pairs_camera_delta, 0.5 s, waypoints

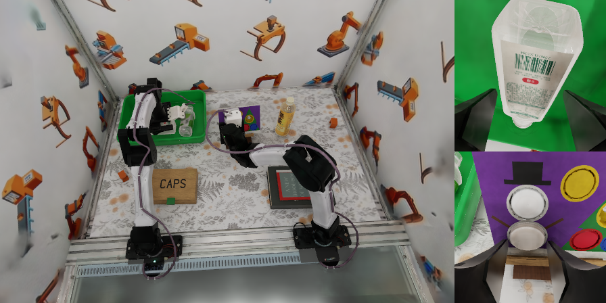R 13 -89 1059, -14 -63 76, 99 -15 6, 47. L -327 -122 1142, 0 37 93, 16 92 -36, 81. Camera 950, -2 -52 -85

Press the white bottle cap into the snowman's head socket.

R: position x=+1 y=-4 z=-18 rotation rx=+1.6 ry=-0.4 rz=+0.7 grip=-1 | L: position x=+0 y=+0 z=+0 grip=+1
